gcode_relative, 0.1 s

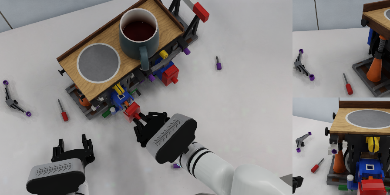R 373 -37 67, 69 38 -61, 49 -87 1, 11. L 365 124 67, 78 -5 -63, -7 -100 -1, 46. Camera 166 10 922, 28 -9 -96, -29 -96 0

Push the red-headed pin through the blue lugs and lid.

T1 G91 G1 X0.9 Y0.2 Z1.1 A0.0 B-0.2 C0.1 S0.0
T2 G91 G1 X1.2 Y1.3 Z-2.4 A0.2 B1.1 C2.6 S45.7
